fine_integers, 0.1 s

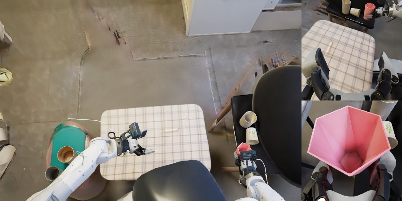R 317 -460 46, 91 1 -41, 4 -100 6, 66. L 356 29 233, 18 -95 -28, -95 -24 22, 99. Camera 58 41 1375, 41 -2 -91, -7 -100 -1
31661,-45978,4624,26146,1043,16862,6610,35647,2904,23273,16632,-10903,10364,9850

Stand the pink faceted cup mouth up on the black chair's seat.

31624,-48113,3907,25808,73,16918,6434,35632,2891,23268,16643,-10917,10354,9958
